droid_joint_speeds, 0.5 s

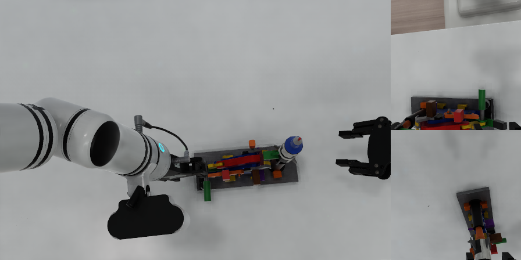R joints 16 70 -113 -83 113 63 -261, 309 -187 177, 16 69 -71, -97 23 0, 39. L joints -99 -73 21 -95 24 -14 154, 291 66 136, 1 -34 -94, -3 94 -34, 38. Camera 168 60 929, 24 -1 -97, -6 -100 0

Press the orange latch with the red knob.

[0.00, 0.00, 0.00, 0.00, 0.00, 0.00, 0.00, 0.38, -0.01, 0.01, 0.00, -0.01, 0.00, 0.01, 0.00, 0.36]
